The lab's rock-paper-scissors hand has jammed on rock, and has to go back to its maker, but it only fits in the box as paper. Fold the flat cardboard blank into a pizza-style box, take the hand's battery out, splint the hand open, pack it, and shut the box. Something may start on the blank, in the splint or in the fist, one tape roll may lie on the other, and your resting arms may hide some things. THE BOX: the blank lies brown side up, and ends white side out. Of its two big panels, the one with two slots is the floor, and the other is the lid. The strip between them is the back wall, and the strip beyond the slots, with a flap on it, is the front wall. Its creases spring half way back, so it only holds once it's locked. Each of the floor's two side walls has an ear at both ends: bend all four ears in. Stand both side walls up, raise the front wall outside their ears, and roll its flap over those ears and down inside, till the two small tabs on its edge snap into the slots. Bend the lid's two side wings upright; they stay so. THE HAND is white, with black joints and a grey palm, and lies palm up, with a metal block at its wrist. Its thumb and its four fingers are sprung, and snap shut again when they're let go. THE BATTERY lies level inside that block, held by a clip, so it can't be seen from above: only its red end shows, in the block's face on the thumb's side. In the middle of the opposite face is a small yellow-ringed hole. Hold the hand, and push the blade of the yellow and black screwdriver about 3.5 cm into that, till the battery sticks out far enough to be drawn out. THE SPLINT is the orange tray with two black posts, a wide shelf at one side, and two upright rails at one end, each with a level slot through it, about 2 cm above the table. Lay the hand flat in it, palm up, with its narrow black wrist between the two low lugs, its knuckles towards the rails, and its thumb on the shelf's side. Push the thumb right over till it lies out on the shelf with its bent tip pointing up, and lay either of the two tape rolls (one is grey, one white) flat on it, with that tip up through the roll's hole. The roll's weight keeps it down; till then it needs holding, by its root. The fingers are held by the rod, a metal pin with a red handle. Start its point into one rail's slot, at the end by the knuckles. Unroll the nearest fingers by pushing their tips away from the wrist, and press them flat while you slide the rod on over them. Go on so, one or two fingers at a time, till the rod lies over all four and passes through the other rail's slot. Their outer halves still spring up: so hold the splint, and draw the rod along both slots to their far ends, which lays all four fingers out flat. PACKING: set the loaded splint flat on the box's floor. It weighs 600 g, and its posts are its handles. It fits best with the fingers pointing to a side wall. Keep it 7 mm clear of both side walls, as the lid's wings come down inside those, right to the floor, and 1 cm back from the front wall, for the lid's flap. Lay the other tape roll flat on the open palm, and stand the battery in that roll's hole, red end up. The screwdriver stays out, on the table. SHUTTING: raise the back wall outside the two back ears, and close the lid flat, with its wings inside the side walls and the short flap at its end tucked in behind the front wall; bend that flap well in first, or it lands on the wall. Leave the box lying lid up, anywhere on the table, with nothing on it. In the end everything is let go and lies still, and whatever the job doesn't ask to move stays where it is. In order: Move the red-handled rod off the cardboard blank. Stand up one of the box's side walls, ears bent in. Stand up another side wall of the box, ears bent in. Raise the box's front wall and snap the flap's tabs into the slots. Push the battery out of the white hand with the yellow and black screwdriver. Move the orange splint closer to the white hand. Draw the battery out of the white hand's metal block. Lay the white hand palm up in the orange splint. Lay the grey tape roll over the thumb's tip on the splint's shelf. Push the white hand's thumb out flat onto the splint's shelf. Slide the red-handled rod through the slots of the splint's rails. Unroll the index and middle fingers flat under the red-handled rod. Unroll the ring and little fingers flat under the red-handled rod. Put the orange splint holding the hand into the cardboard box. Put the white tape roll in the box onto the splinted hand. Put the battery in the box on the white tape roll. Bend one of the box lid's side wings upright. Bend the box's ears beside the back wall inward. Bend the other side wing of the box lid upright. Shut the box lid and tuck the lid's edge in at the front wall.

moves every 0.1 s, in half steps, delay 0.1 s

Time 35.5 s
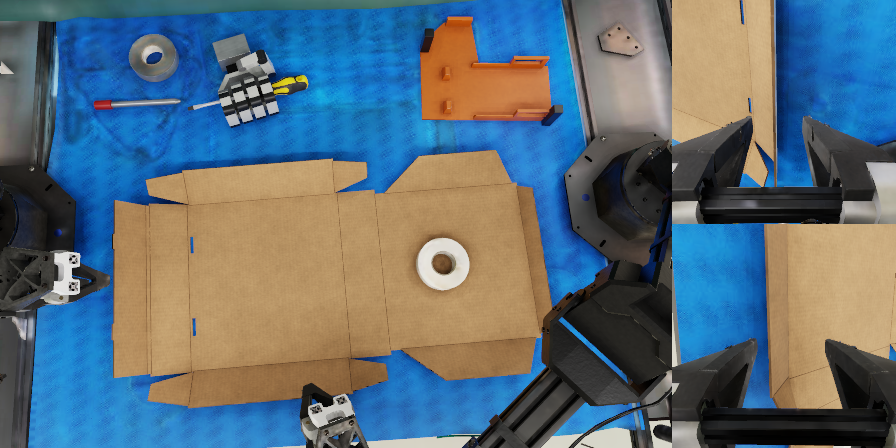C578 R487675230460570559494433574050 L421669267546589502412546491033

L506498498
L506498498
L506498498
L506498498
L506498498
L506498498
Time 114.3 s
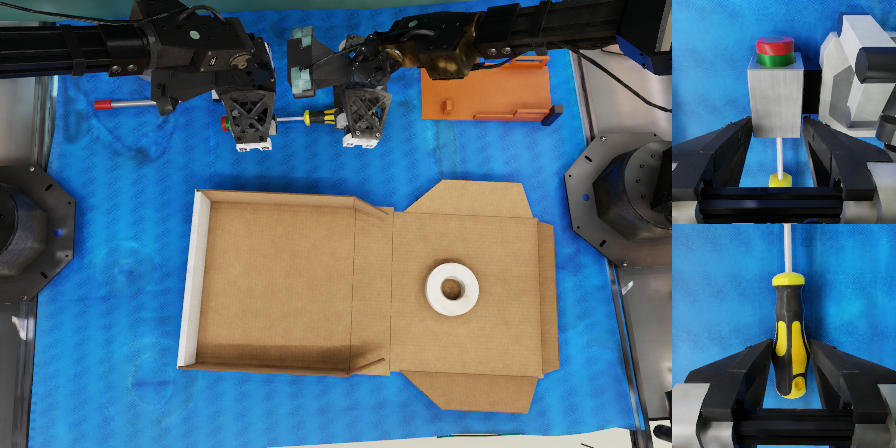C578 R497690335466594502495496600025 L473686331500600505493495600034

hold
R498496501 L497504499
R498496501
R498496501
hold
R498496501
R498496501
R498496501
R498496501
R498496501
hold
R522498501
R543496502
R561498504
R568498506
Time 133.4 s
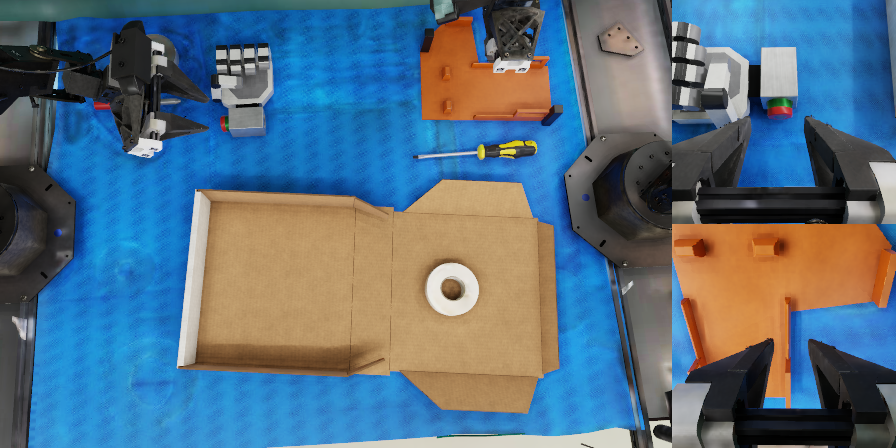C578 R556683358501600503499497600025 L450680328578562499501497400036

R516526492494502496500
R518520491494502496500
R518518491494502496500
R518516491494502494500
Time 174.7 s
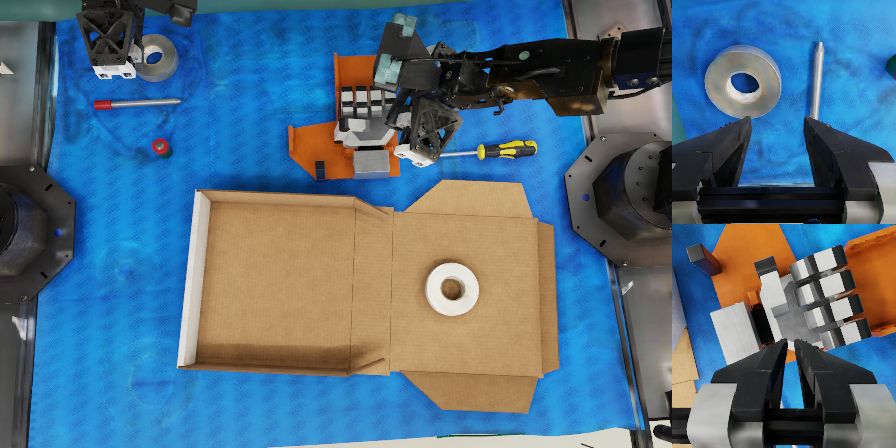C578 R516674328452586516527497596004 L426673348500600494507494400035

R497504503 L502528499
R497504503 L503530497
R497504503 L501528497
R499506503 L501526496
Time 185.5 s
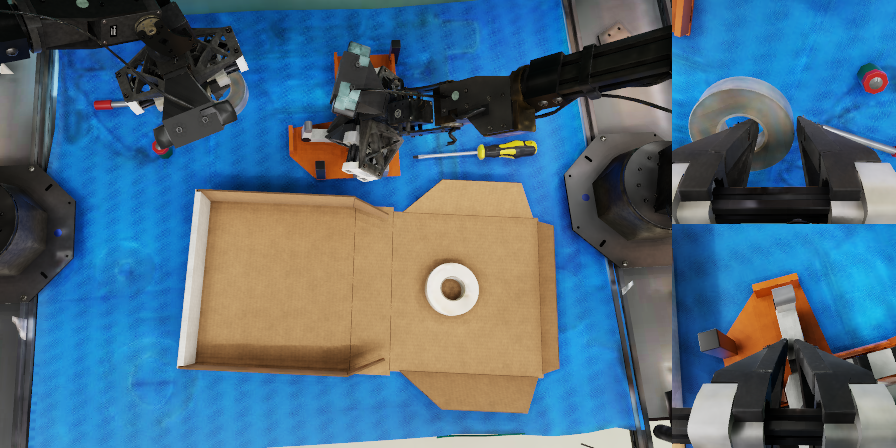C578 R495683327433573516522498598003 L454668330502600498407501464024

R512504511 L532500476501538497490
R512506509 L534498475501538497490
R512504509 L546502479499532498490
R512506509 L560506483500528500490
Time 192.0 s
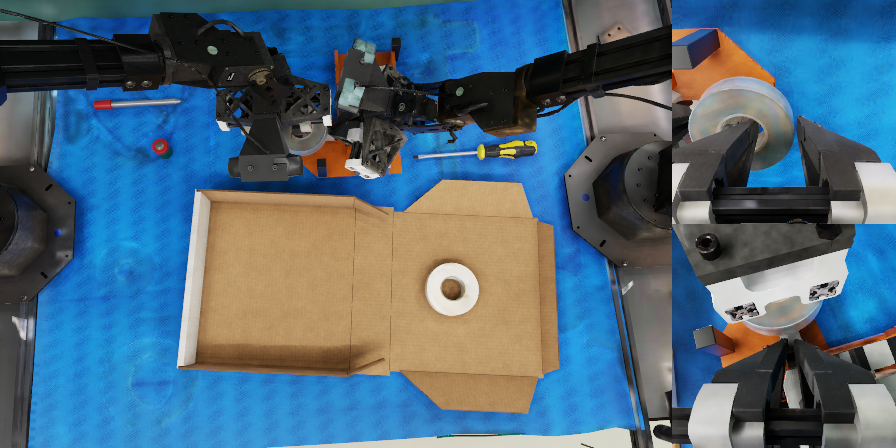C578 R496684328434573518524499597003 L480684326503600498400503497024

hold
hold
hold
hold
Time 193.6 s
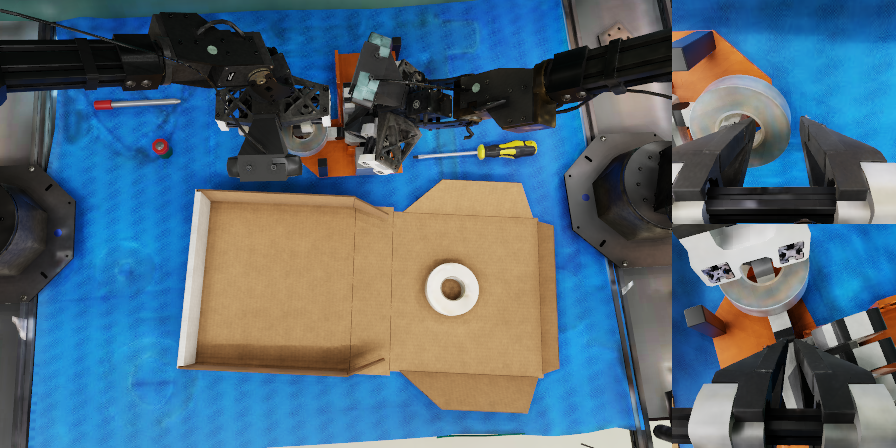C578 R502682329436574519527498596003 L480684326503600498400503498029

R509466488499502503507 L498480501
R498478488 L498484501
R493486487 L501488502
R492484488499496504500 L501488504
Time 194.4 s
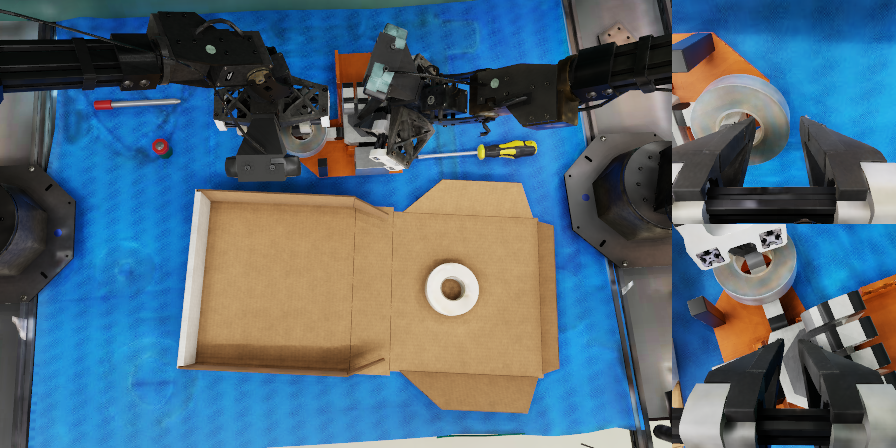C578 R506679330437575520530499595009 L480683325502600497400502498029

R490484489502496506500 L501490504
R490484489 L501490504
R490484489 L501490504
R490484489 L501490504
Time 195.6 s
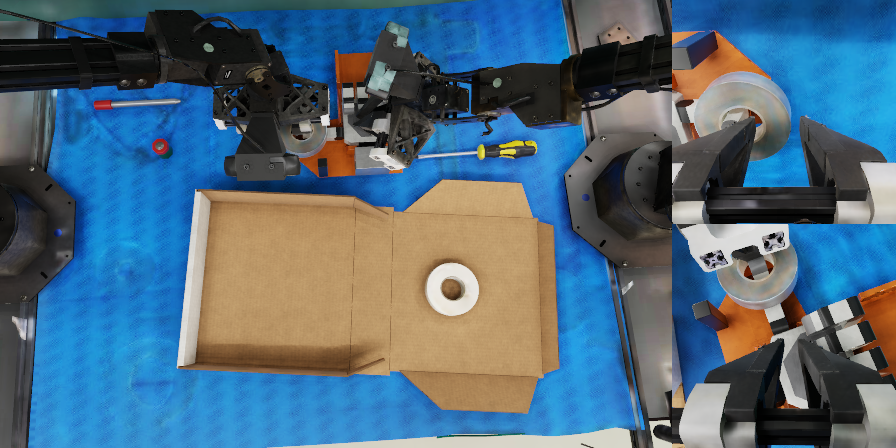C578 R505677330435574521529499596009 L480682325503600498400503498029

R493496492
R493496492
R494496494
R494496496
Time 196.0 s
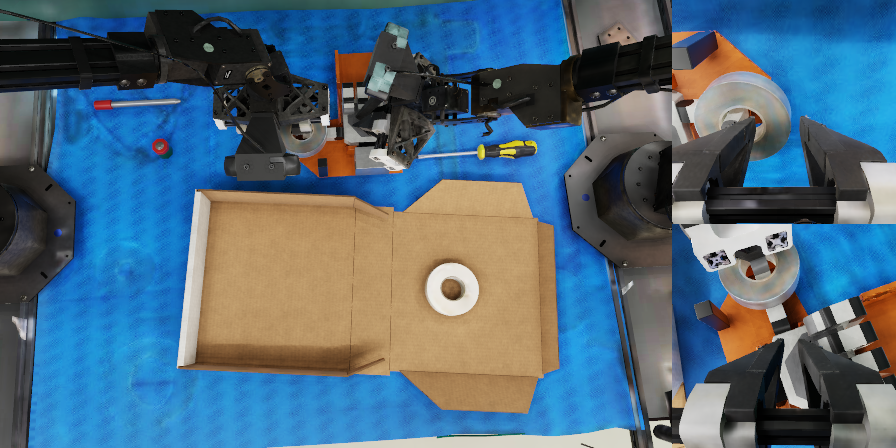C578 R505677329435573520529499596009 L480682325503600498400503498029

R497496497
R496496499
hold
R497494499494512494500 L496484499
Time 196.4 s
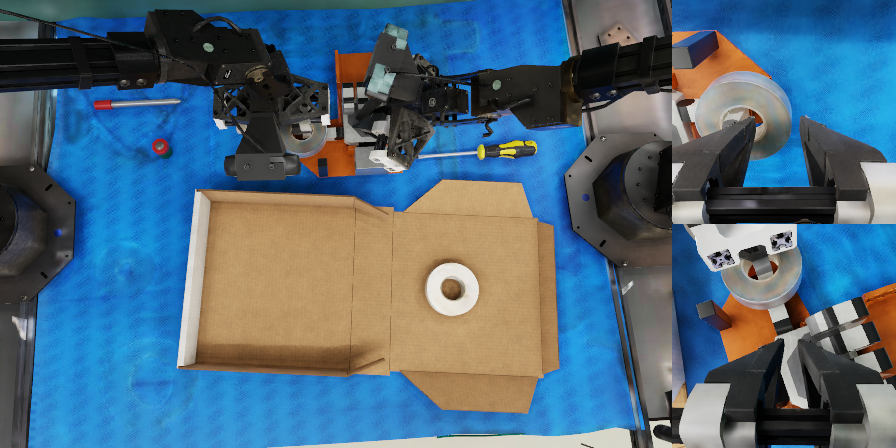C578 R505677329435573520528499596009 L480682325503600498400503498029

R497492499486524490500 L494466500
R496488499483530489500 L490458501
R494486500485530488500 L488458502498498501500
R494486500485532488500 L479468505496494499500
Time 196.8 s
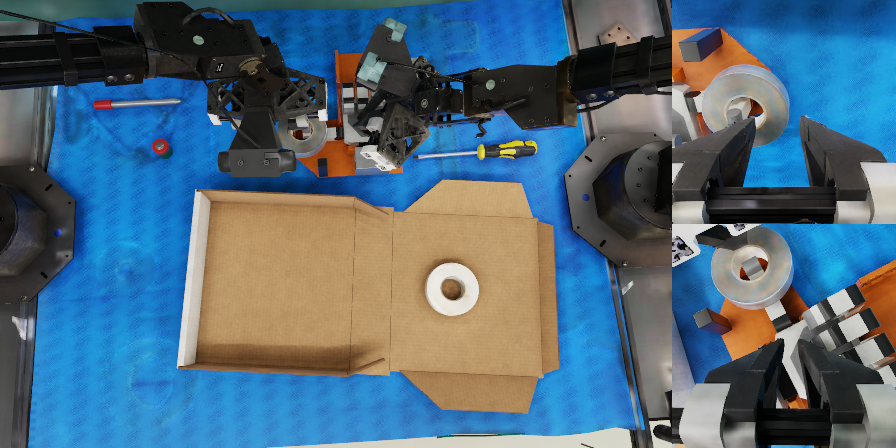C578 R506677329443579522543505590009 L479676325503600498400503498029

R494488500485532486500 L471476508494490500500
R496490501486532486500 L460490508487486500500
R496492501486534486500 L451502507484484502500
R497494499488534485500 L447508506484482502500
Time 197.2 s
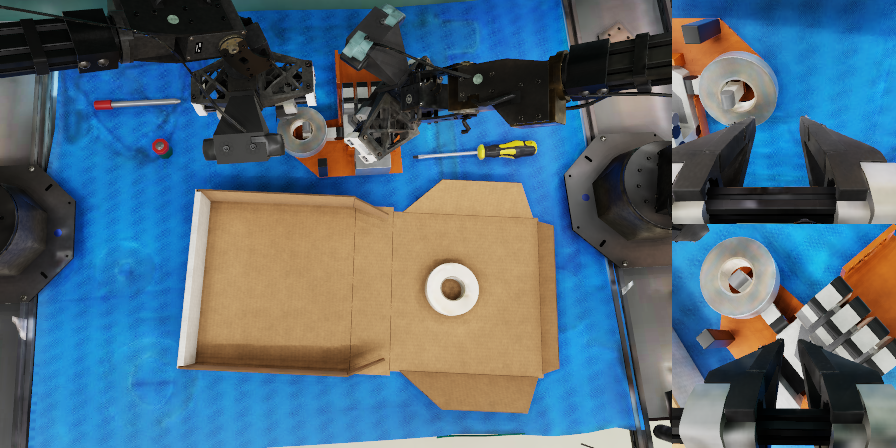C578 R506675330454585525561510578009 L475671326505600494400504493029

R496494499488534485500 L445508507484482502500
R496494499491536486500 L446508504483480500500
R496494499491538486500 L446510504481480500500
R497494499493536486500 L446510504481478500500
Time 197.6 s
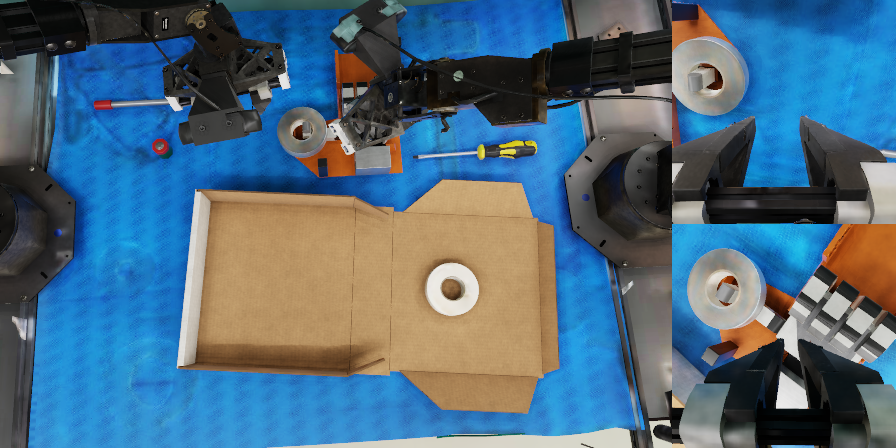C578 R507674331467590528579510561009 L466670328507599486402505482029

R496494501495536485500 L448510504481478500500
R498494501495538485500 L448510502481478500500
R498494501497538486500 L448510502482478498500
R498492501497540486500 L446512502482476498500
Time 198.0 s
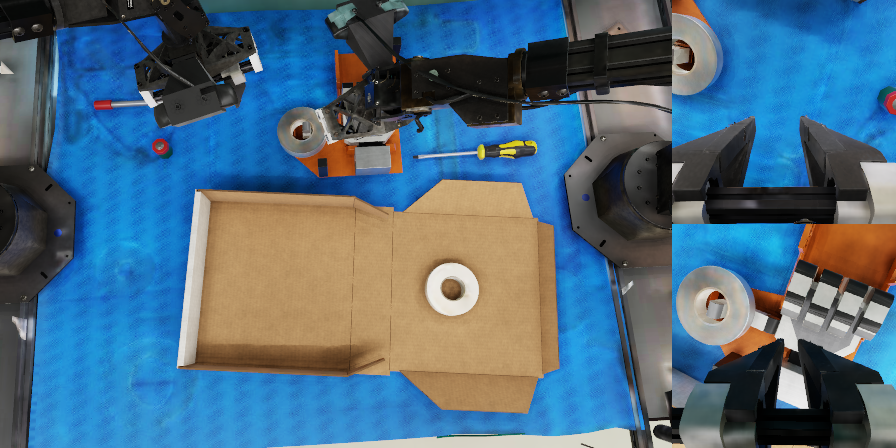C578 R508674331481594530592506539009 L458670329512597478405504469029

R498492501499540485500 L448512504482474498500
R496492501502540487500 L450512503482474498500
R498492501502540487500 L449512501482474496500
R498494501501526491500 L449512501482474496500
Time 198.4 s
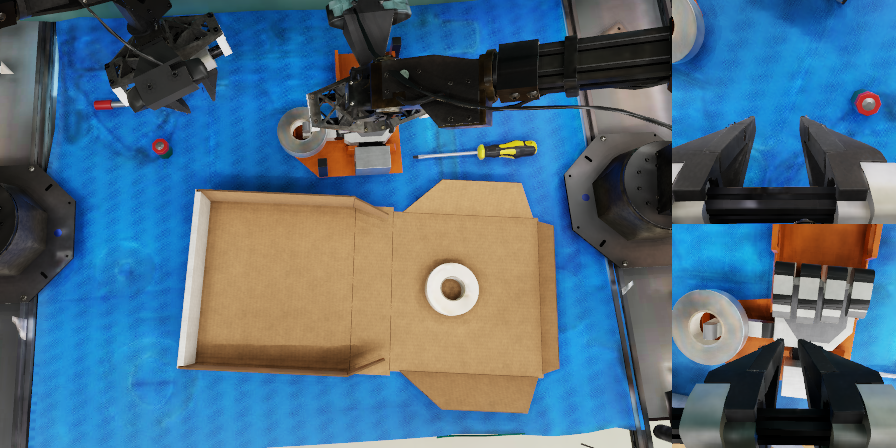C578 R509672331496595531599500513009 L450670331519594472411504455029

R500496500502510493500 L449512501482472496500
L449512501482470496500
L451510500481470494500
L451512500481468494500
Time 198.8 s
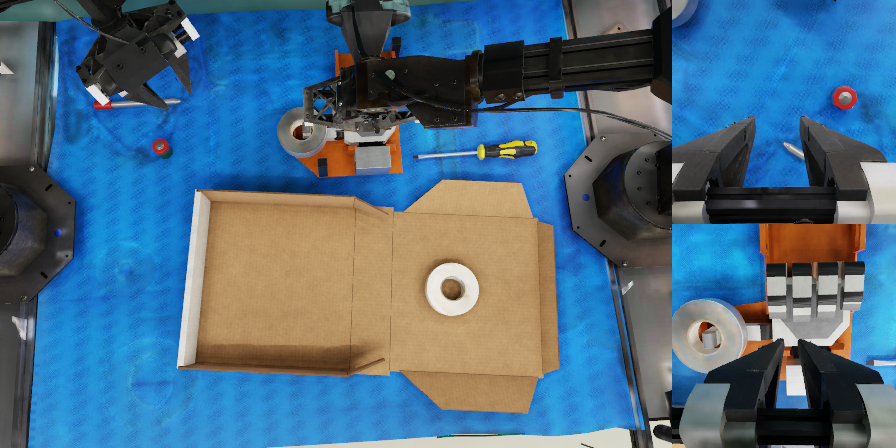C578 R510672331501595531600497505009 L441670332528591469420504440029

L451512498481468494500
L453512498482466492500
L453512498482466492500
L453512500482464492500
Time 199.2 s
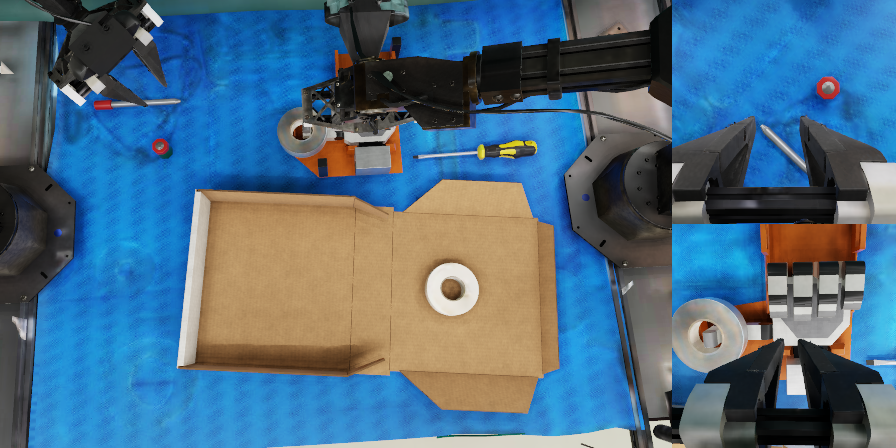C578 R510672331502595532600496505009 L433670333539587469433504426029

L454512502482464492500
L453512500483464489500
L453512500483462489500
L455512499483460489500
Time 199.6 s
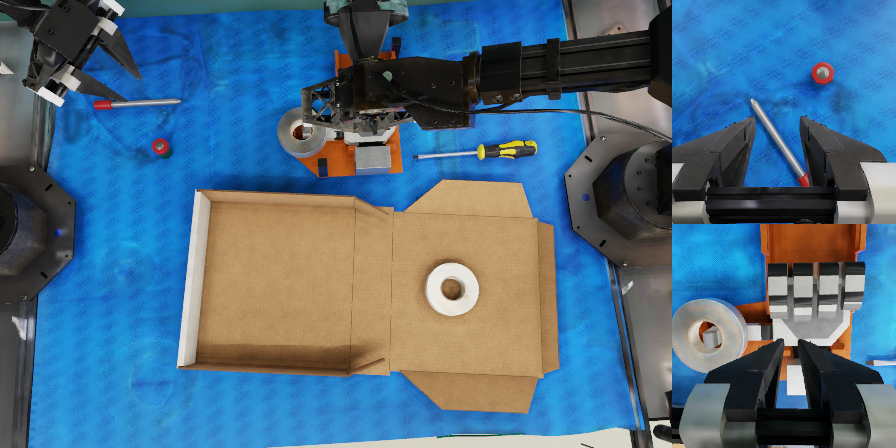C578 R510672331502595532600496505009 L425670335551582474451503413029

L455512499483460487500
L457510498485458486500
L455510499486458486500
L458512500486456486500
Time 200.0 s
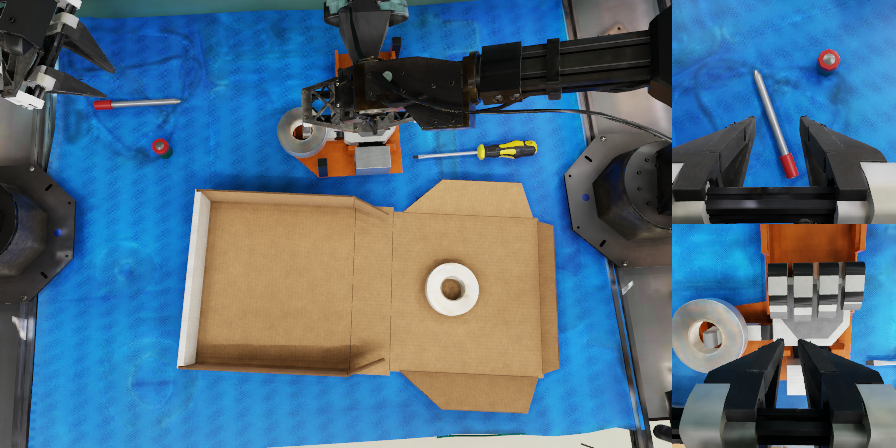C578 R510672331502595532600496505009 L416669336562577484474501404029

L458512500486456484500
L468528499488464485500
L475540496490472489500
L488538491489482493500
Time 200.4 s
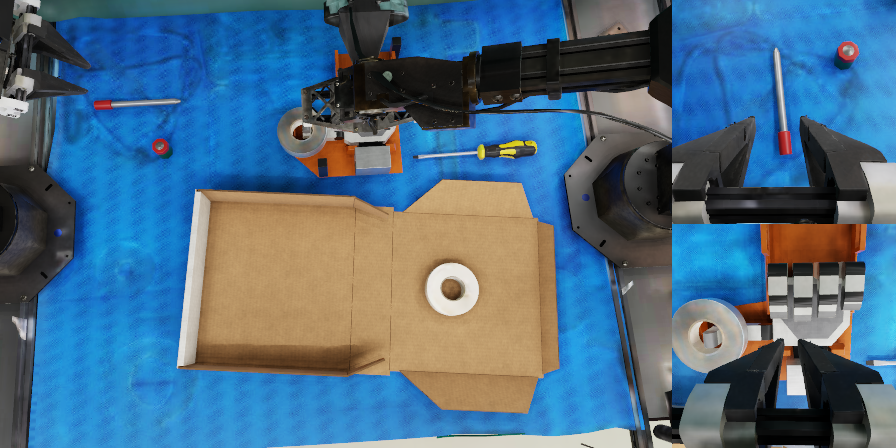C578 R510672331502595532600496505009 L409671337570571498497501400029

L497538491490490495500
L502540489490496495500
L502542489490498495500
L502536489490496495500
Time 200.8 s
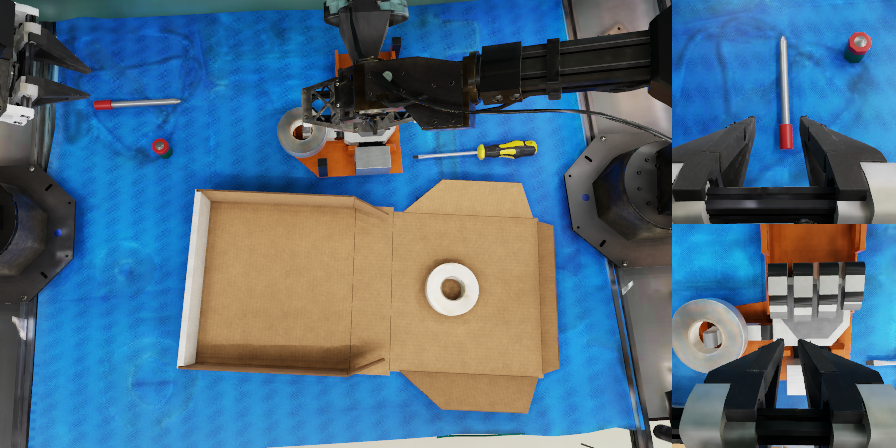C578 R510672331502595532600496505009 L408675338571570501501501400029

L502534489489496498500
L502532487489498498500
L504532486490498497500
L503532484490498497500
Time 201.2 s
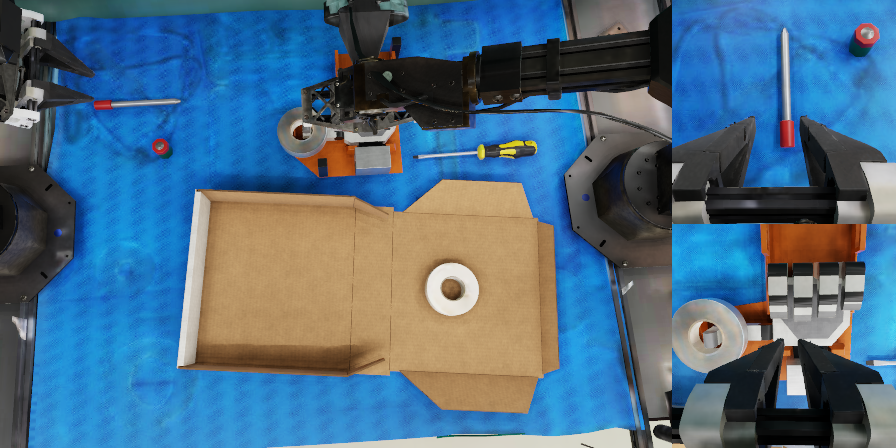C578 R510672331502595532600496505009 L408679338571570502502501400029

L503526484490498497500
L503520484490498495500
L503518484488498496500
L503516484489498498500
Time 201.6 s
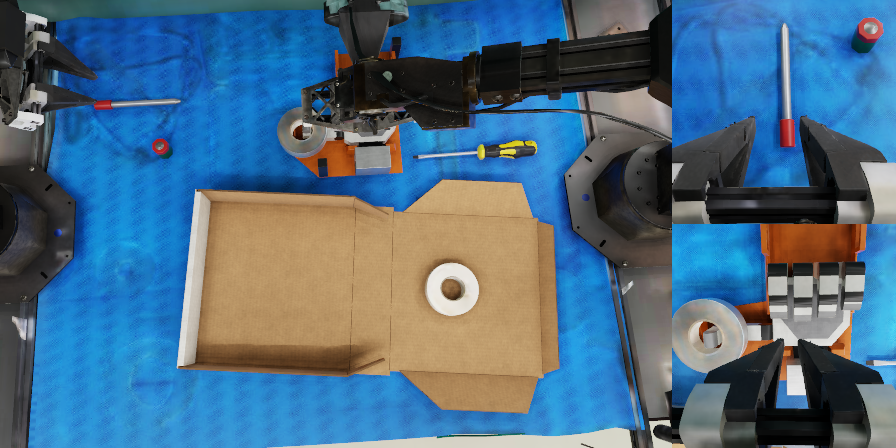C578 R510672331502595532600496505009 L408681338571570502502501400029

L503514484490498497500
L503514484490498497500
L505514483490498497500
L503514484490498497500
L505514483490500497500
L503512484490500497500
L504512486490500497500
L504512486490500497500
L503512484490498497500
L503514484490498497500
L504512486490498497500
L504514486490500497500
L504512486490498497500
L503512484490498497500
L504512486490498497500
L504512486490498497500
L504512486490498497500
L504512486490498497500
L504512486490500497500
L502510489493500498500
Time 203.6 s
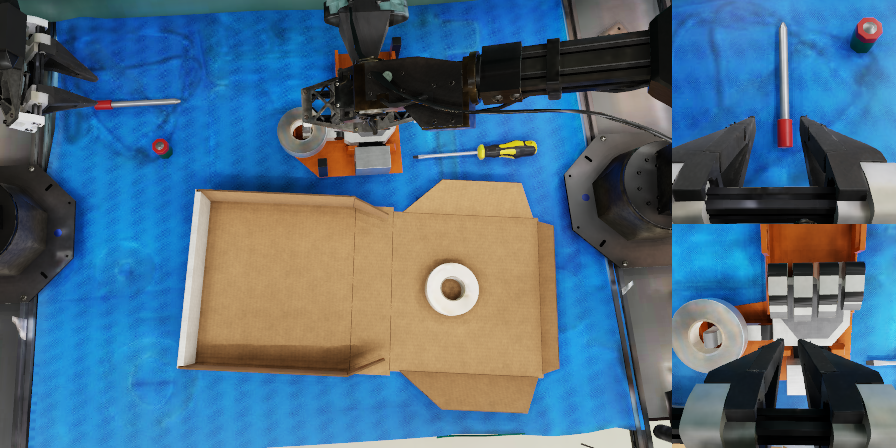C578 R510672331502595532600496505009 L408681337571570501503499400029

L501508491
L501506491
L502506493
L502504495
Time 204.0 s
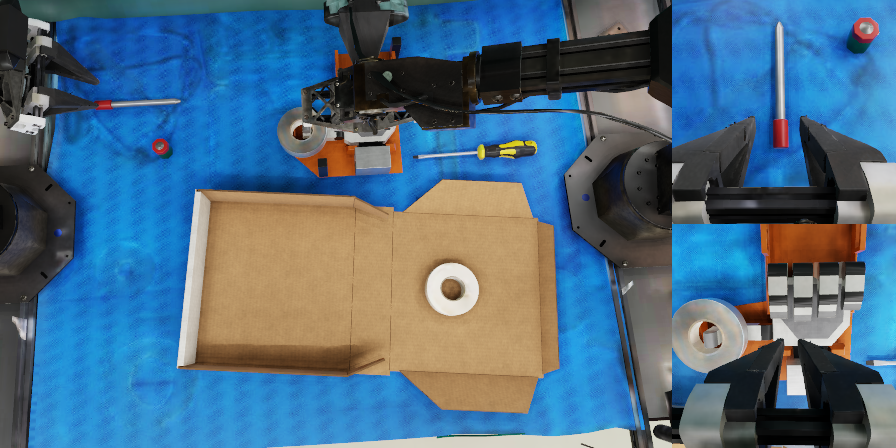C578 R510672331502595532600496505009 L408682337572570501503498400029

L502504495
L502512493495498498500
L504522492493498498500
L504530492493498498500
L505534490493498498500
L505530490494498500500
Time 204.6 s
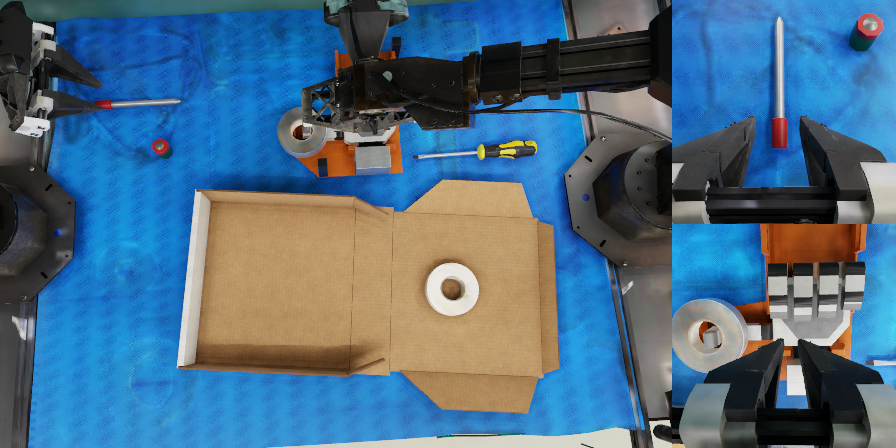C578 R510672331502595532600496505009 L408685337572569500504496400029

L503526490
L504524492
L503522490
L505520490
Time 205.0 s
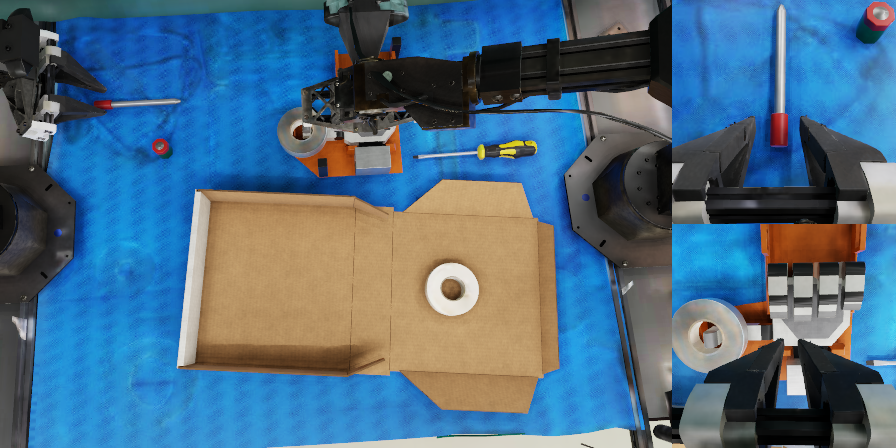C578 R510672331502595532600496505009 L408689337572570501506495400029

L505518490
L505518490
L504514488
L505510490
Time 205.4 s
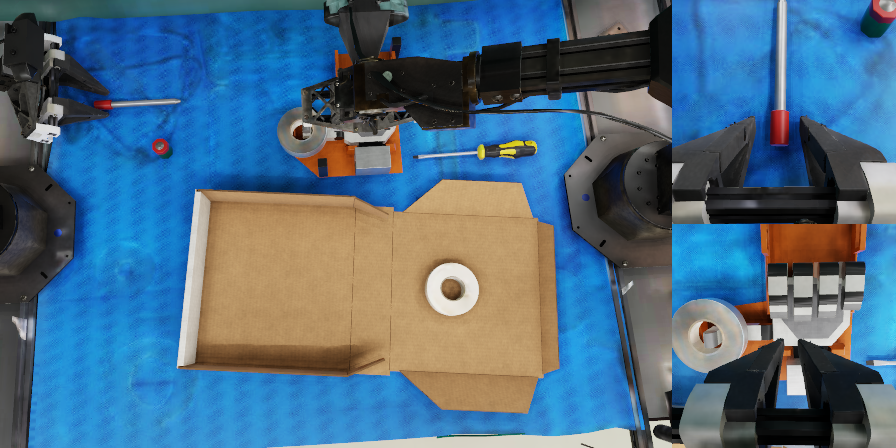C578 R510672331502595532600496505009 L408691337572570501506495400029

L504506488
L504506488
L504506488
L504504488
L504504488
L505504490
L505504490
L504504488
L505504490
L504504488
L505504490
L505504490
L504504488
L504504488
L505504490
L505504490
L505504490
L504504488
L505504490
L505504490
L503504490
L504504492
L504504492
L503504490
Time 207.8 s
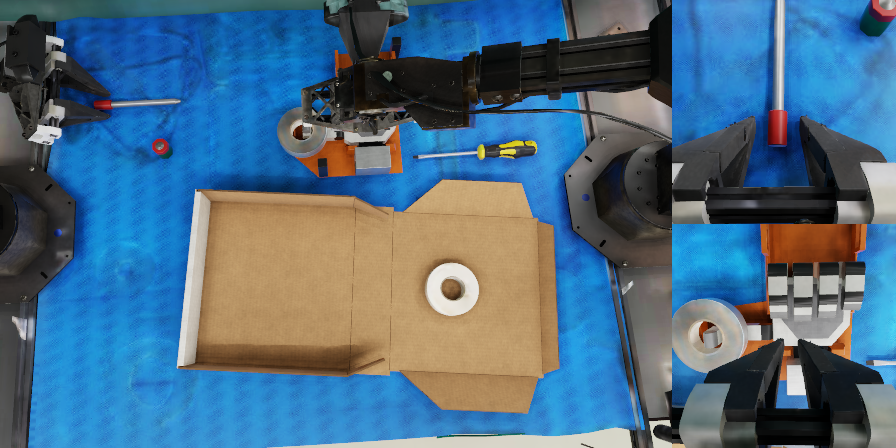C578 R510672331502595532600496505009 L408692337572570500506495400029

L503504490
L503504490497502499471
L503504490497502499471
L503504490497502499486
L503504490497502499487
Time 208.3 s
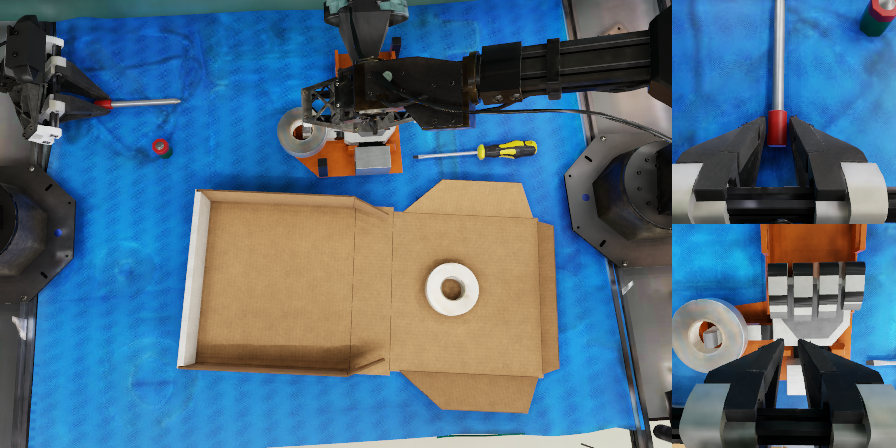C578 R510672331502595532600496505009 L408692337572569500505495400013

L503504490497502499487
L503504490497502499487
L503504490
L501504491
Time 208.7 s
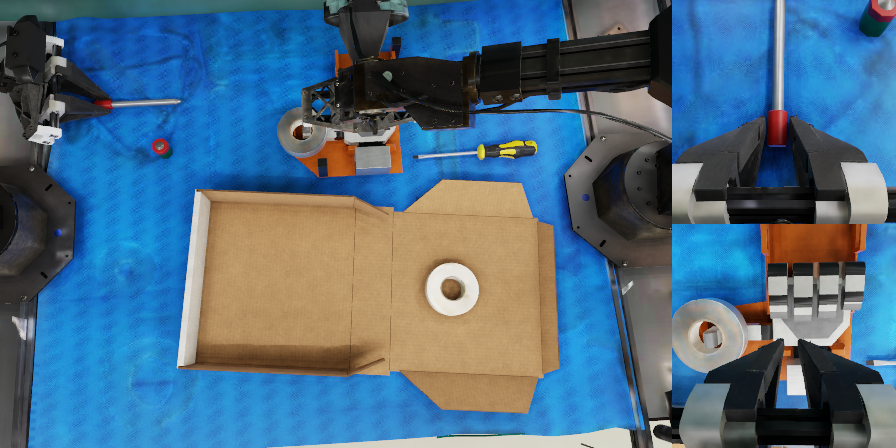C578 R510672331502595532600496505009 L408692336572569500505495400013

L501504491
L501504491
L501504491
L501504491
L501504491
L500504494
L500504494
L500486494
L500468494
L510456499
L520456503
L548466509
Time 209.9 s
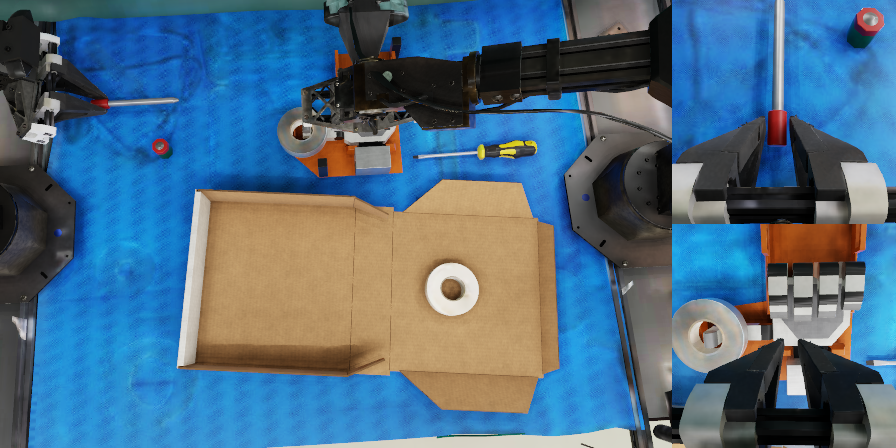C578 R510672331502595532600496505009 L409687335572569499505493400013

L569472514
L556482514
L559486517504502499490
L568488523
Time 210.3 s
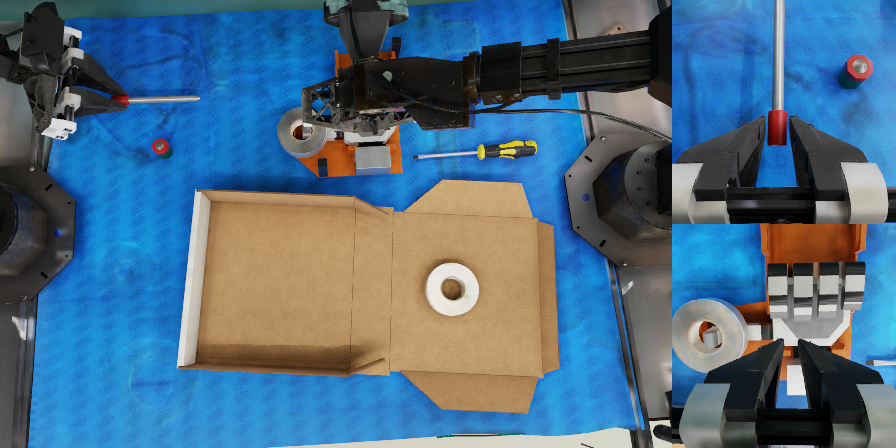C578 R510672331502595532600496505009 L419684335572569497503493400013

L579490521503502497490
L585492518
L586492520501502497490
L584492521
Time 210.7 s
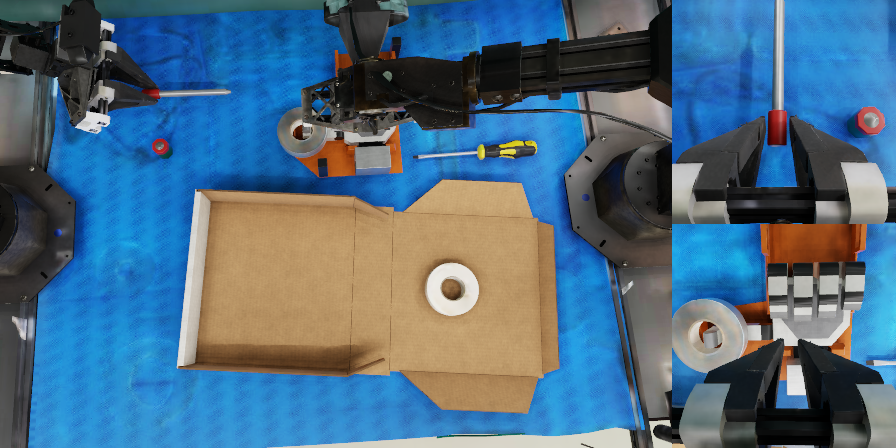C578 R510672331502595532600496505009 L431683337573569497502493400013

L586490520
L586490520
L586488520503500497490
L588492520
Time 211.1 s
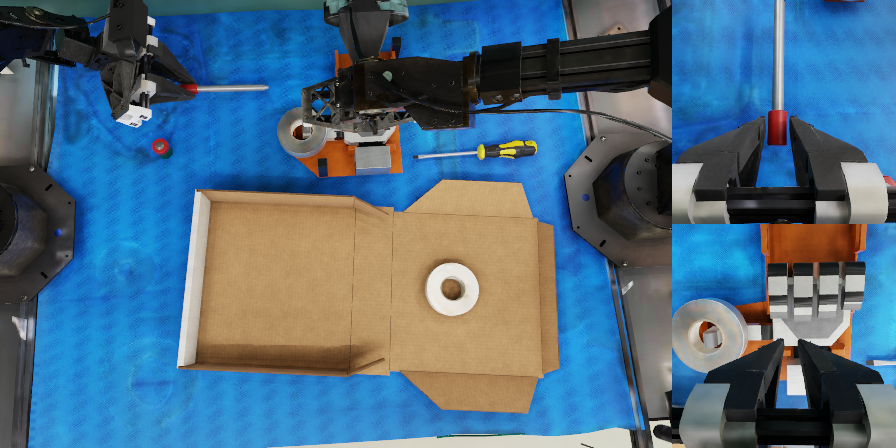C578 R510672331502595532600496505009 L445683339573569496501493400013

L583494519
L572494517503502497490
L558500513
L547504513
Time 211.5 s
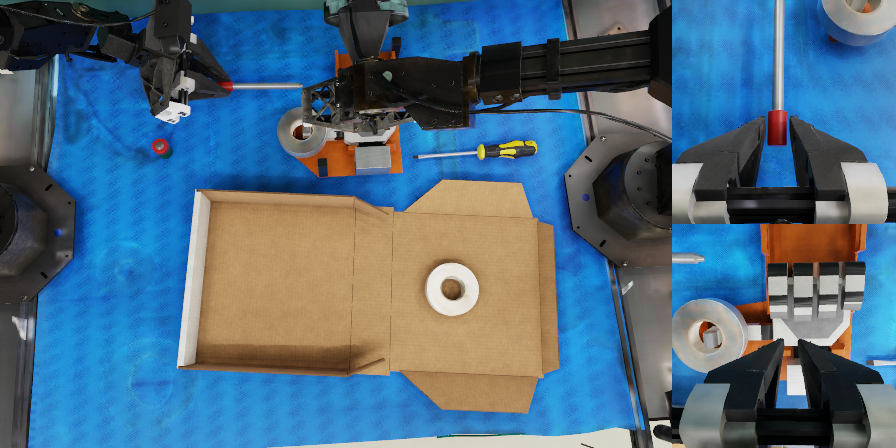C578 R510672331502595532600496505009 L458684341573568495500493400013

L540506511
L532500512
L527498510
L525496510
